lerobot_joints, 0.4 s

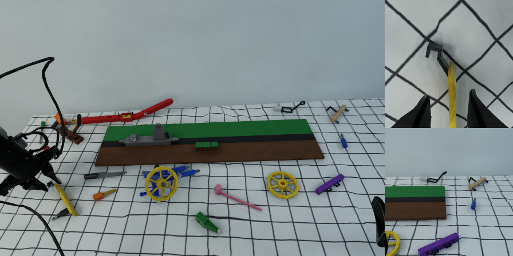R joints -6 0 -1 9 14 -10, 181 -305 178, 99 -6 -15, -5 -100 5, 100. L joints 27 106 -66 -17 52 -6, 333 408 43, 12 -15 -98, 65 -73 19, 26. Camera -9 26 550, 72 3 -70, 0 -100 -5
{"right_j1.pos": -5.6, "right_j2.pos": 0.2, "right_j3.pos": -0.8, "right_j4.pos": 8.9, "right_j5.pos": 13.8, "right_j6.pos": -10.1, "right_grip.pos": 100, "left_j1.pos": 26.9, "left_j2.pos": 105.9, "left_j3.pos": -65.9, "left_j4.pos": -16.6, "left_j5.pos": 51.5, "left_j6.pos": -5.7, "left_grip.pos": 26}

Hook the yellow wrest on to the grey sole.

{"right_j1.pos": -5.6, "right_j2.pos": 0.2, "right_j3.pos": -0.8, "right_j4.pos": 8.9, "right_j5.pos": 13.8, "right_j6.pos": -10.1, "right_grip.pos": 100, "left_j1.pos": 25.9, "left_j2.pos": 109.0, "left_j3.pos": -63.6, "left_j4.pos": -17.9, "left_j5.pos": 46.0, "left_j6.pos": -4.1, "left_grip.pos": 27}
